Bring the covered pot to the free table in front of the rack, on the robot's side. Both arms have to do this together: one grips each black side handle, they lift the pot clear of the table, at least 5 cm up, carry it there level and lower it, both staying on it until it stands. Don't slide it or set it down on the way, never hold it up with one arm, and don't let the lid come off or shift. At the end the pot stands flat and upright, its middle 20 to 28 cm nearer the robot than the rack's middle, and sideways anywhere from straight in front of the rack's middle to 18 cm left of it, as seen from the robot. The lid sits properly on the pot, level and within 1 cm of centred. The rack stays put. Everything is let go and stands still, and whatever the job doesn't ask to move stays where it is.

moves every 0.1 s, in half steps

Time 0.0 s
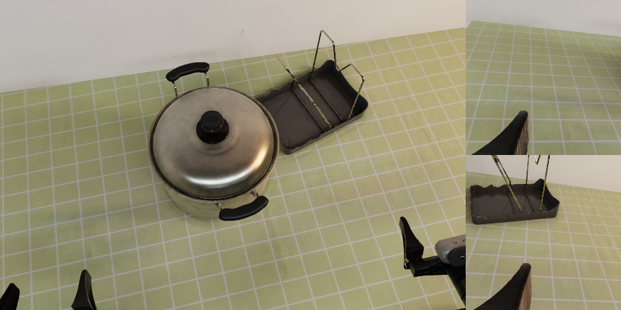C564 R578668309487535593597487519100 L433668284489536593598489516100

R496496500498496498500 L502488502498500498500
R492490500496492494500 L504476504496502498500
R482480499493486490493 L505454510492504496500
R478472499489482485493 L509440515488504493500
R470464500487476479493 L511430527484506493500
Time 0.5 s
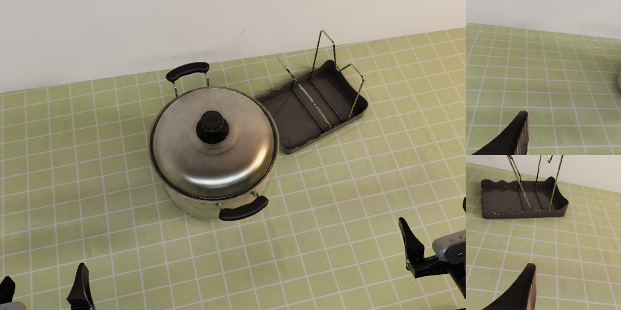C564 R576665309482539590595483527092 L434660285492540591598488514100

R464462500485472477500 L512428535482506493500
R470472500489478483500 L510446529486504493500
R468474502489476483500 L510452539486504493500
R462472504487472481500 L511454549482504493500
R468476502489476483500 L512462541486502495500
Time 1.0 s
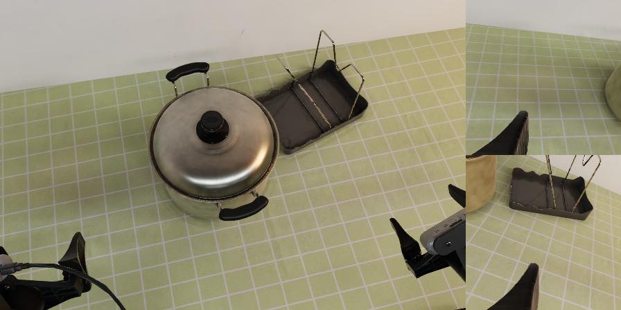C564 R569659309471550582585474546090 L436648293495549587598485514100

R466474504489476483493 L515464549488502495500
R462476506489472481493 L519466559484502495500
R468478506491478483500 L513470553488500495500
R466480506493476484500 L515472557488500497500
R460480508491474481500 L518474565486500497500
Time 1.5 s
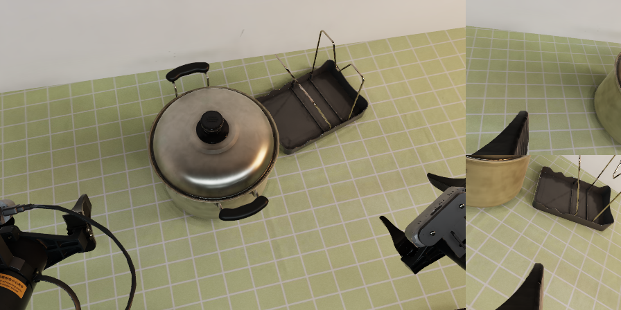C564 R562654310464558573573469561083 L439641304498556583598484514100

R464482506493476484500 L519478561488500497500
R461482508493474484492 L520480565488498499500
R460484508493472482492 L524482571488498499500
R460486506493474484500 L522484567488498499500
R458486506493474484500 L526486568488498499500
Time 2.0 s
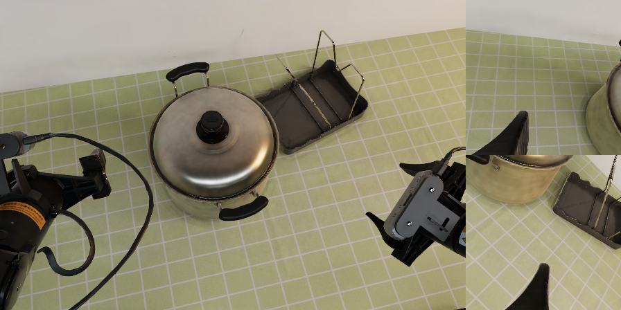C564 R554651311459566563556464575076 L443637318498563577597484516100

R452488505493472484500 L530488572488498499500
R456490506495474484500 L530490568490498499500
R454492503495474486493 L532492572490498499500
R450492503493472486493 L536496574488498501500
R452494503493474486500 L536498570490498501500
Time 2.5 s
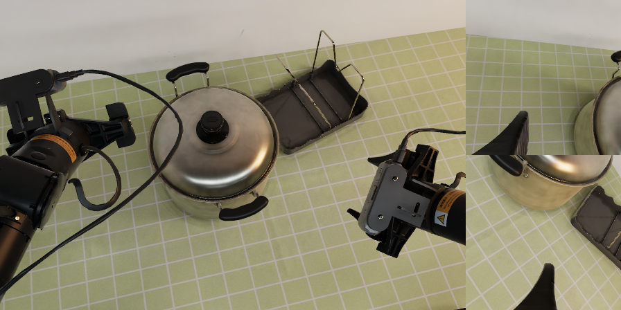C564 R544649313456573552536462585069 L450635333497569572597485518100

R448494501495472486500 L538502568490496501500
R446498499495470484500 L542504570490496501500
R450498497495472486500 L540506566490496501500
R448500497495472486500 L542510564490496501500
R444502495493472486500 L546514567492494504500
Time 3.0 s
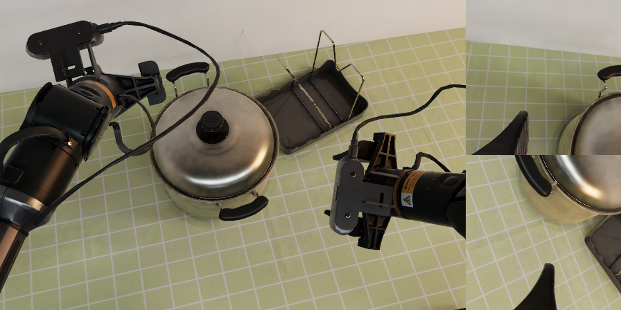C564 R534648313454579540514462591069 L458636347495574568597487521100

R446504495495472486500 L545516561492494504500
R444506493495472486500 L547524559492494504500
R443508489495470486500 L549530559492494504500
R447508489495472488500 L545530553494494504500
R447510487495472488500 L547536549494494504500
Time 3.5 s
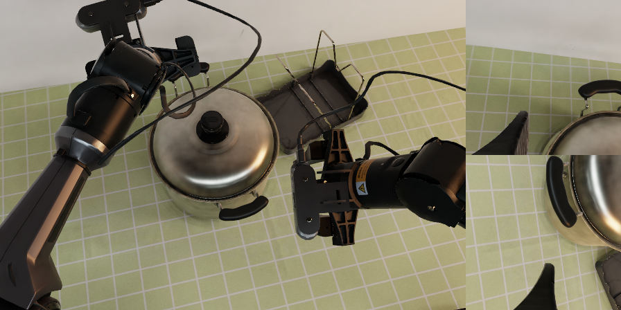C564 R523650311456585528492465593069 L468641360491577564596490525100

R449512487495474488500 L546538545494494504500
R453512487495476490500 L542536538494496504500
R463508488496480492500 L532530530496496504500
R471508488496484494500 L527526522496496504500
R474506491496486494500 L523522517
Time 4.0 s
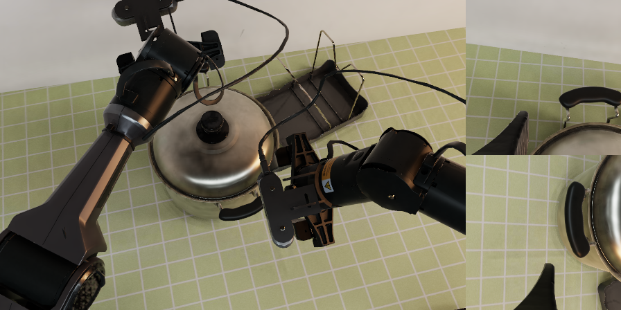C564 R516652310458588521477467592069 L475647366488578561596493528100

R478506491496488496500 L519520513
R480506491498490496500 L517518511
R482506491498492496500 L516516509498496502500
R484504493498492496500 L514514509
R486504495498494496500 L514514507
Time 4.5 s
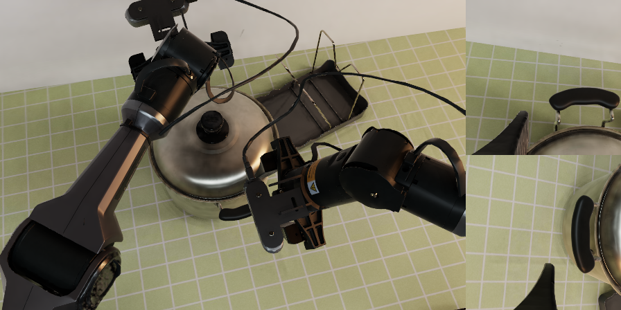C564 R512653308459589517470469590069 L478650369487579560595494529100

R488504495498494496500 L514514507
R490504497498494498500 L512510507
R494502498 L508506504
R496500498 L504504502
R496500498
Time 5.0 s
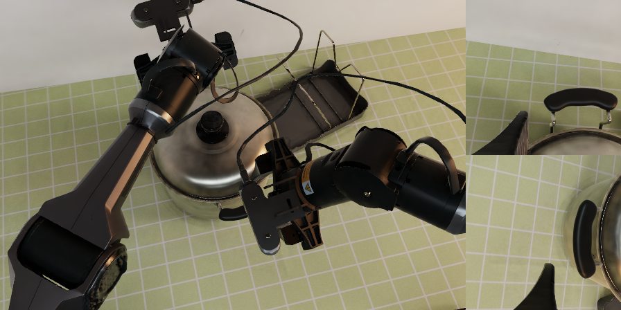C564 R511654308459590516467469589069 L480652370487579559595494530100

R496500500
hold
hold
hold
hold
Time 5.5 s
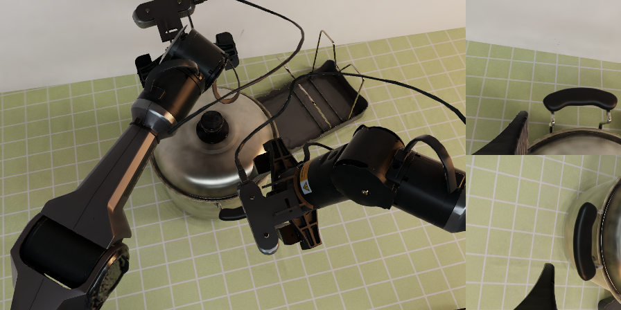C564 R510654308459590515467470589069 L480652370486579559595495530100

hold
R492514502500500500489 L502518504
R486526501500500500489 L502536508
R478542505500502500484 L501560520
R476550507500502500489 L502572530
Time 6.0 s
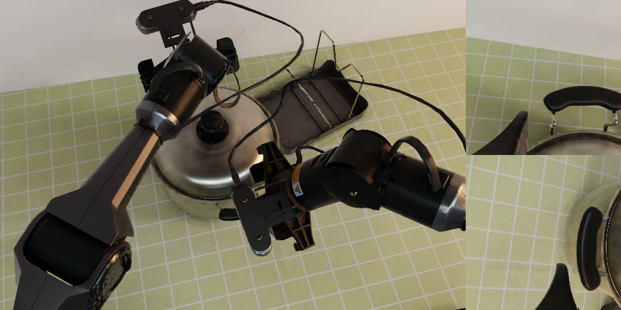C564 R508658308460591514466471589051 L480658371485580559595495530100

R482540507502504500495 L500556528
R484536507502504502495 L496544530
R486532507502502502495 L490536532
R485532509 L488532531
R488530507 L490524532
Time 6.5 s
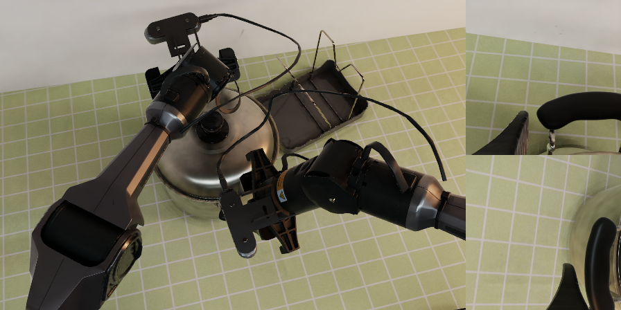C564 R505664309460591514467471590044 L480668375485580558595496530100

R492522506 L493514526
R494518504 L495508522
R494518504 L493506520
R494520504 L493508520
R492520504 L493510522
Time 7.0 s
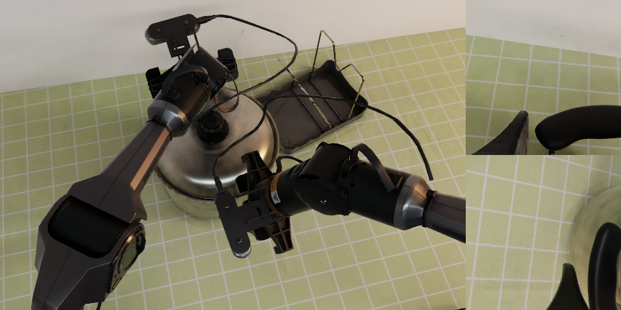C564 R503668310460591515467471590044 L480672378485580558595496530100

R494516502 L493506520
R494514502 L495504516
R496512500 L495502516
R498510500502500500488 L495500514502502500494
R498508500502500500488 L495498512502502500494
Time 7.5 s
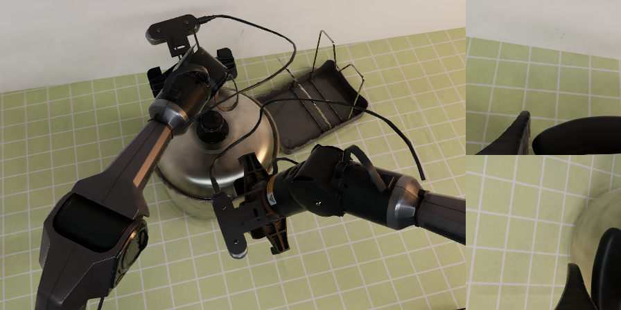C564 R503670310460591515467471590037 L480674379485580558595496531098

R500506500502500500495 L493498510
R500506502 L494498506
R500506502 L494498506
R500504502 L494498506
R502504500500502500468 L494498506502502498465
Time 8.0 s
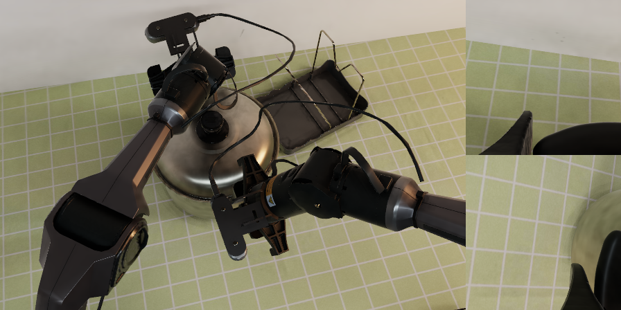C564 R502670310460590515467470590027 L479673380485580559595496530088

R502502500500502500468 L498500502500502498465
R502502500500500500480 L502500502500502498480
R502502500500498500480 L502500500502502498481
R502502500500498500480 L502498500502502498481
L504500500500502498481
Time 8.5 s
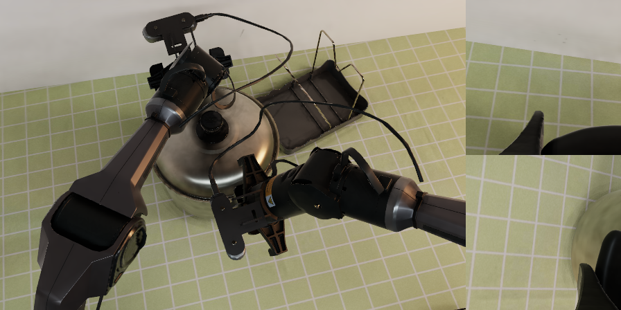C564 R502670310459590515468471590021 L478673380485580559595496530080

hold
hold
hold
hold
R502490500 L500490500
R500480500 L498480500
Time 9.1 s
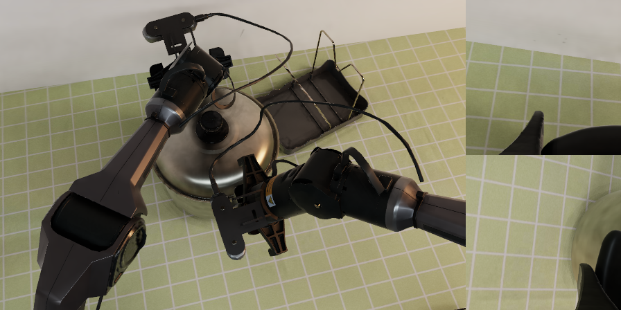C564 R502670310459590515469471590021 L478673380485580559595496530080

R502462494 L500462496
R503442488 L505442490
R505420478502502500490 L511420481
R506404470 L512400471506504504490
R513406453504506504490 L524398457508506506490
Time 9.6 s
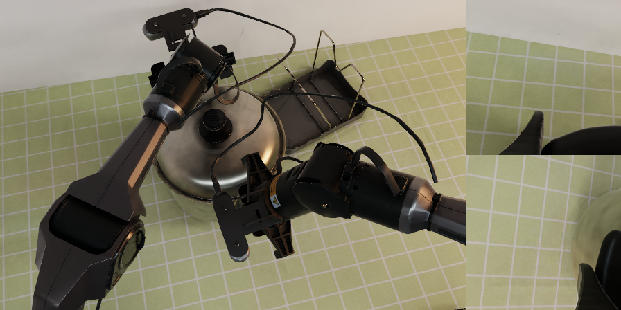C564 R504663306462592514468473591021 L481668377488582555595493530080

R519414441504506504490 L535400448508508506490
R515432451504506506490 L531420456508508506490
R521450449504508506490 L539440454508508506490
R527464445504508504490 L549452453508510506490
R527470449504508504490 L547458457508508506490
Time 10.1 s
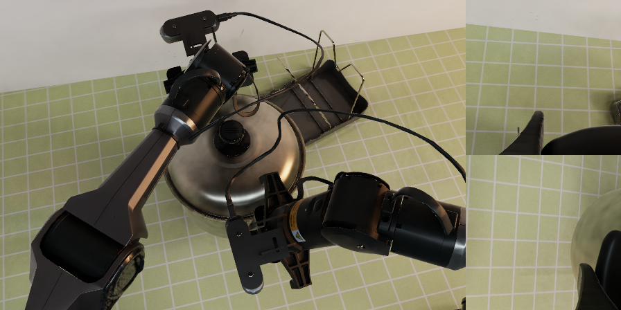C564 R509656295463592517474473593021 L490661367491583556597494524080

R533474452504508504490 L553462457510510507490
R537476450504508506490 L557462455510510505490
R532476458504506506490 L552460463510508505490
R534486460504506506490 L556470465510508505490
R536496458504506506490 L556480463512508505490
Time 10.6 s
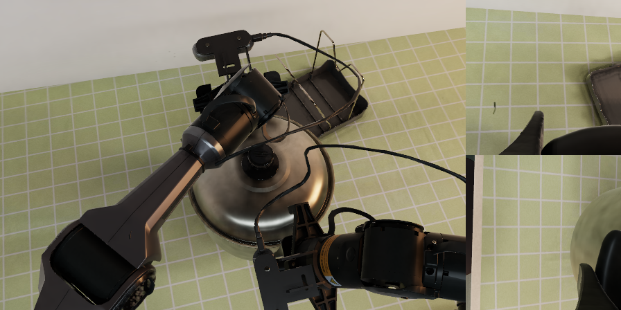C564 R518657286465592520479472594021 L503662358495583556598493519080

R524492469504504506490 L538478472510506507490
R517504477504504506490 L527492479510506505490
R513516483504502506490 L523502483512506507490
R509528486504502508490 L519514487512504507490
R502528492504502508490 L510514493510504507490
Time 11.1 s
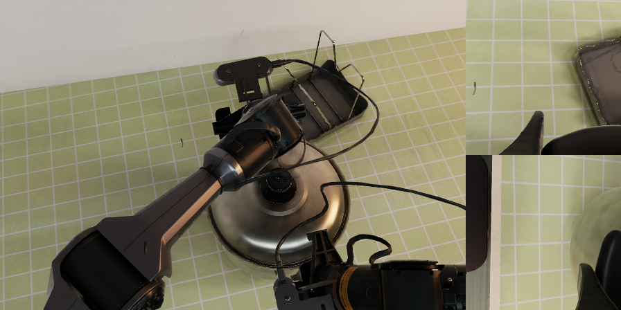C564 R523663280466592520480472594021 L509668353496582556598493518080

R496522498504504508490 L504510500510506507490
R494518502502504508490 L504508504510506507490
R490514503502504508490 L502504504510508509490
R488508505501506510490 L500500506510508509490
R490508505502504508490 L500502504510506509490
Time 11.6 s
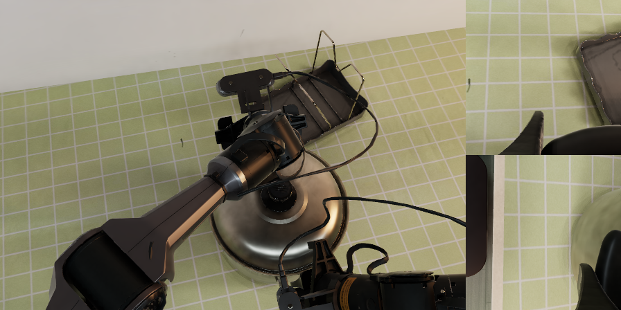C564 R524670279464591521480471594021 L510673352496581558598493517080

R496510504502504504490 L498506502508504506490
R498510504 L498510500506504506490
R500510504 L498512500502502504490
R502510504502502498516 L498512498502502504521
R504510506502502498516 L498510498500500504521
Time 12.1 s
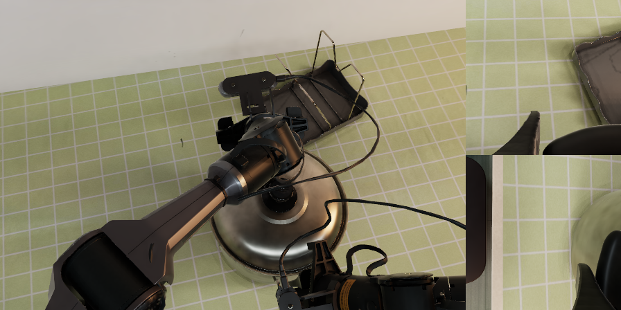C564 R523671279463590521481470593029 L511674353497579561599493514091

R502508506502502498512 L496510498500498504515
R494496504 L492504498500496506500
R490492501500506504500 L492504498500496504500
R490492501500506504500 L490502499500496504500
R492492504498506504500 L490502499500496504500
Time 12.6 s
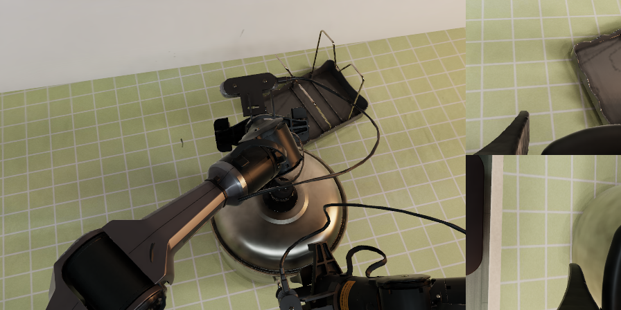C564 R524673280464591522480469593035 L511674353497579561599494513099

R496480500498504504508 L492490492
R500468496500502504508 L495478486
R511446491498502502511 L499452478
R521428489498504500507 L506426472
R523408489 L508398472
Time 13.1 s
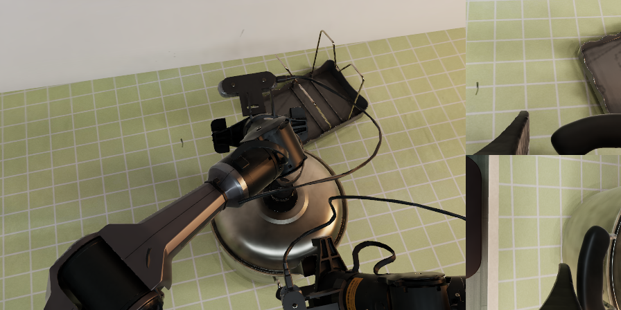C564 R524664280462590524482468593049 L509669350494579560599497515099

R523400489 L510384472
R519430491 L507414480
R516466493 L505450484
R514490495 L505478490
R510496495 L508486492
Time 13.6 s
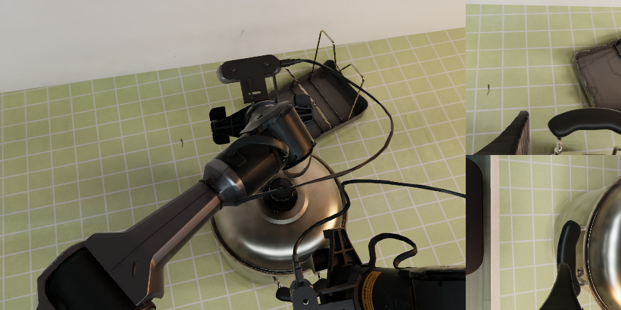C564 R525653279463590524483468593049 L509658348493579561599497516099

R508496494 L508486492
R508494494 L508486492
R506496496 L506486494
R504498498 L504488498
L502492500
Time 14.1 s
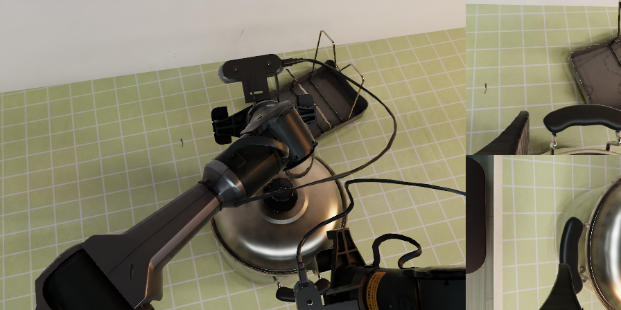C564 R526653278463590523482469593049 L510657347495579561599496515099

hold
hold
hold
hold
hold
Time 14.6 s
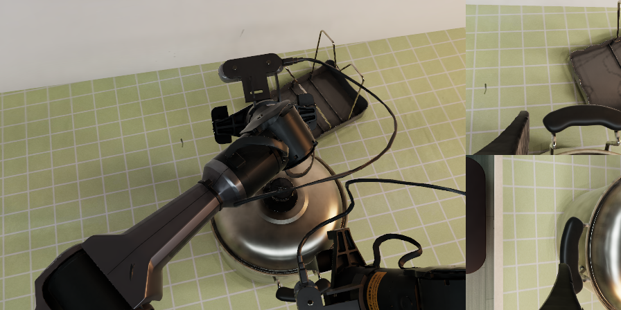C564 R526653278463590523482469593049 L510657347495579561599495515099

hold
hold
hold
hold
hold
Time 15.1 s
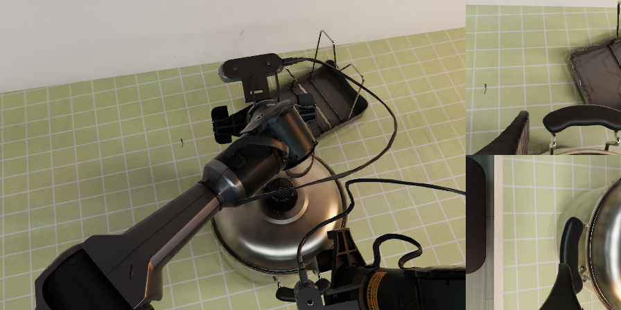C564 R526653278463590523482469593049 L510657347495579561599495515099

hold
hold
hold
hold
hold
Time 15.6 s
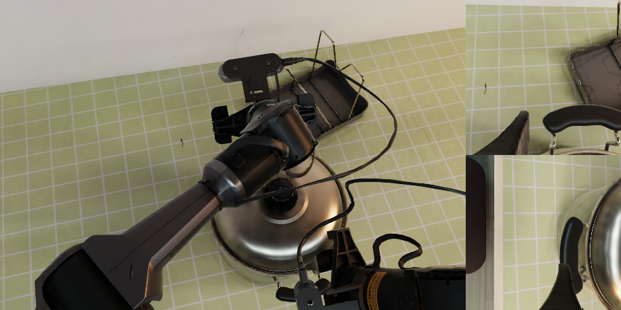C564 R526653278463590523482469593049 L510657347495579561599495515099

done
